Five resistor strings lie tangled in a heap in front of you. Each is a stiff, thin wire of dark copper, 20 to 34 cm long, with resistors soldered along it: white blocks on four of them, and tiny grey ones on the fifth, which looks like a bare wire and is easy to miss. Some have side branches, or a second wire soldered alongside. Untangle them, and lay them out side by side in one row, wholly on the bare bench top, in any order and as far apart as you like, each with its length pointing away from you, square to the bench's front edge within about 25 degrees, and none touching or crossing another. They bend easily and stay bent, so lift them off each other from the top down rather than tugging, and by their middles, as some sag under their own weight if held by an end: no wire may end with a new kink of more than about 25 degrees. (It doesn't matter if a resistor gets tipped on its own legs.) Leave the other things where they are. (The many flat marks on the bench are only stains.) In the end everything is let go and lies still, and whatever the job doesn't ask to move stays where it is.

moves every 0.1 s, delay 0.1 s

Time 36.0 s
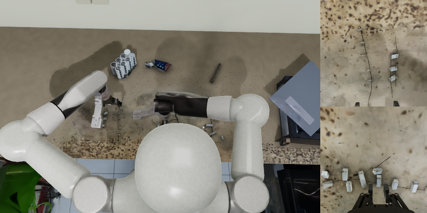C569 R508794342503600501500499600022e577698324 L444778361505600504401504509069e396688299

R500453504501500500540e500454497
R501463505502500500535
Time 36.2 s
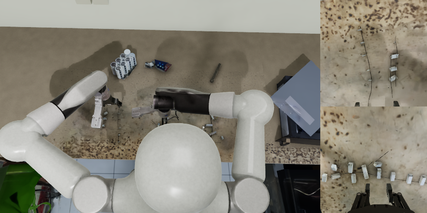C569 R509785343503600501500499600053e577690323 L444778361505600504401504509069e396688299

R500474503502500500516
R500488500500500500506e498484497
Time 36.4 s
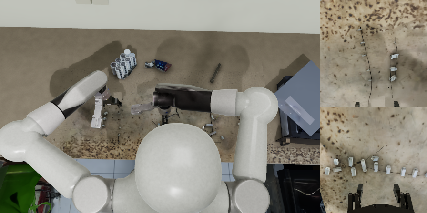C569 R509779343503600502500498600067e577685323 L444778361505600504401504509069e396688299

R500495501e498489498
hold
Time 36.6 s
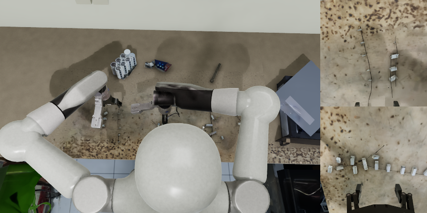C569 R509778343503600502500498600068e577683322 L444778361505600504401504509069e396688299

hold
hold
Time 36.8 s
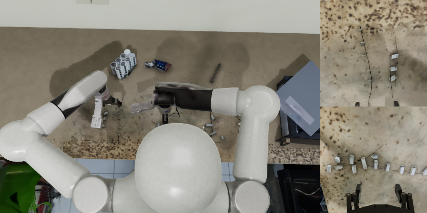C569 R509778343503600502500498600068e576683322 L444778361505600504401504509069e396688299

hold
hold
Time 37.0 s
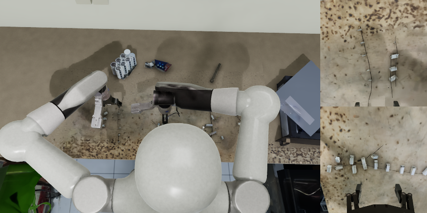C569 R509778343503600502500498600068e576683322 L444778361505600504401504509069e396688299

hold
hold
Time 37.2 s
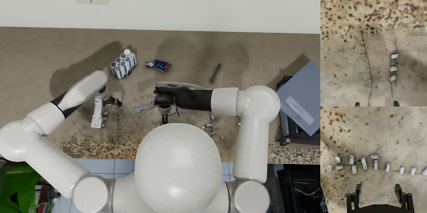C569 R509778343503600502500498600068e576683322 L444778361505600504401504509069e396688299

hold
hold
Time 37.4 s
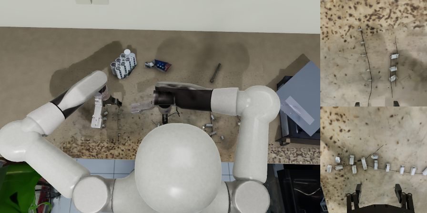C569 R509778343503600502500498600068e576683322 L444778361505600504401504509069e396688299

hold
hold
